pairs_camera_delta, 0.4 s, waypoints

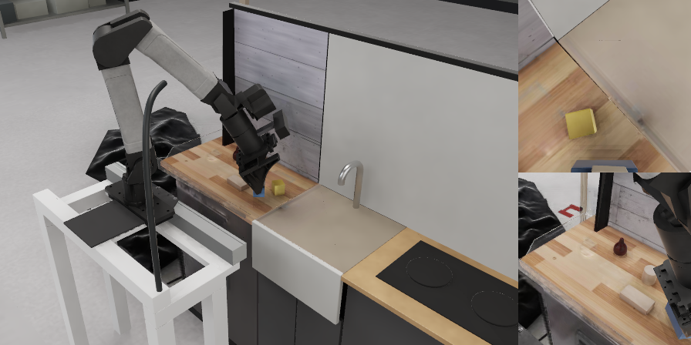R -7 26 1287, 50 73 46, 4 52 -86, 55. Camera 714, 0 -86 -50

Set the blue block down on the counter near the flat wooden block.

position x=-3 y=+20 z=+3 rotation rx=-1.0 ry=+2.5 rz=+1.1 grip=-40
